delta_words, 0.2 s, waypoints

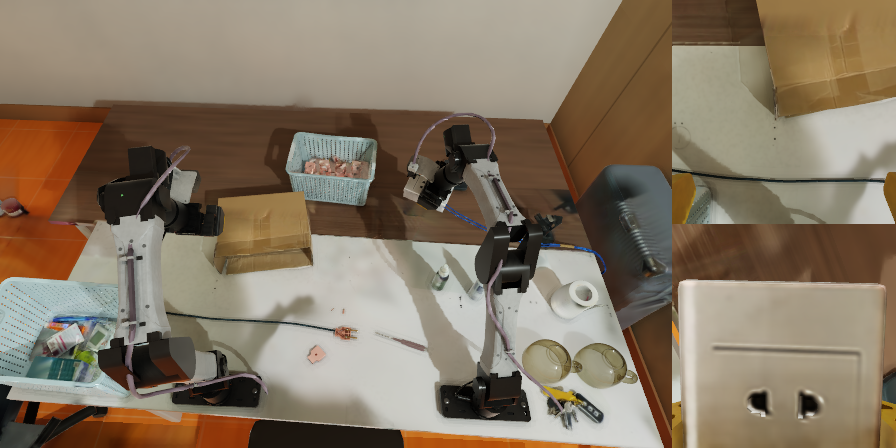R 263 845 701, -26 90 36, 44 -22 87, 68. L -302 688 477, 3 89 45, 100 -1 -5, 94. Camera 993, 1 82 57, 100 -1 0

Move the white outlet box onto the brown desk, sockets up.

R left 40 down 70 tipnear 5 ccw 3 tipleft 3 close 41 L right 0
